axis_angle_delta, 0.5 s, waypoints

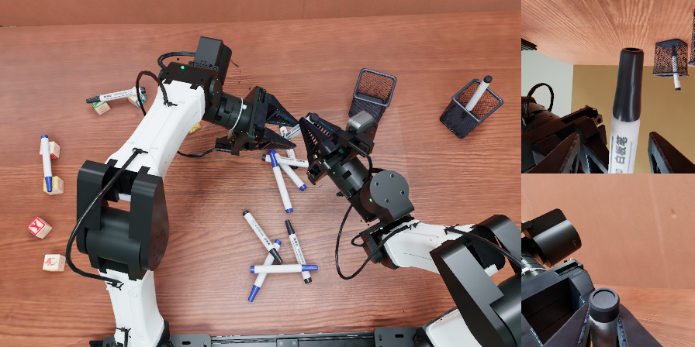R 367 -38 223, 81 57 12, 58 -75 -32, 14. L 370 -8 184, -17 -88 -44, 98 -17 -3, 41. Camera 29 32 896, 35 2 -94, -3 -100 -3

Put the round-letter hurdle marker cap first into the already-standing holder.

right position: 0.5 -8.8 3.8; rotation: -0.46 0.16 -0.87 9.2; gripper: 0.9
left position: 1.3 8.9 3.7; rotation: 0.32 -0.94 -0.13 16.0; gripper: 4.1
